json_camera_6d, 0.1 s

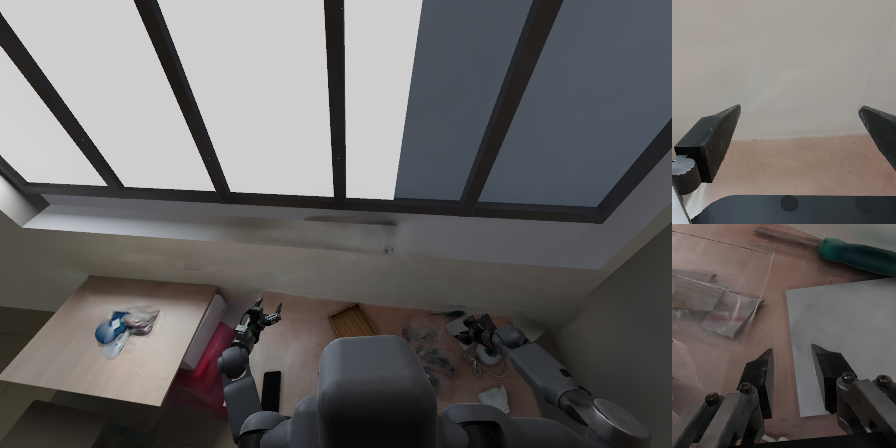R 547 496 1243, -19 32 93, 89 -34 29, 32. L -277 334 1200, 24 -48 85, 97 15 -19, 88. Camera 1299, -3 -71 -71
{"right": {"position": [0.547, 0.496, 1.243], "rotation": [-0.407, -0.886, 0.220, 0.894, -0.338, 0.295], "gripper": 0.032}, "left": {"position": [-0.277, 0.334, 1.200], "rotation": [0.036, -0.866, -0.499, 0.970, 0.151, -0.192], "gripper": 0.088}}

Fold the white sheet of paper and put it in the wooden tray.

{"right": {"position": [0.548, 0.499, 1.250], "rotation": [-0.405, -0.888, 0.220, 0.895, -0.336, 0.294], "gripper": 0.031}, "left": {"position": [-0.277, 0.334, 1.200], "rotation": [0.036, -0.866, -0.499, 0.970, 0.151, -0.192], "gripper": 0.088}}
